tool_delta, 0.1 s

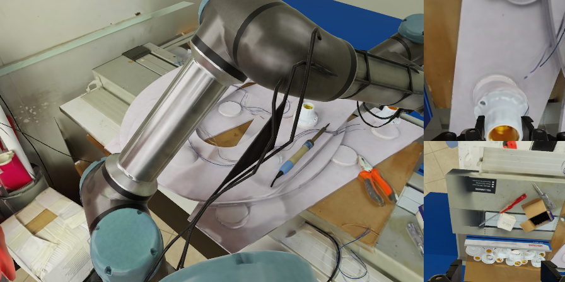R 567 293 174, 33 87 37, -78 3 63, 88. L 531 621 774, 25 94 24, -70 0 72, 44. Camera 768, 0 70 72, 100 0 0

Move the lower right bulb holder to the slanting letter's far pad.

R500500500500500500501 L489491517500500501480
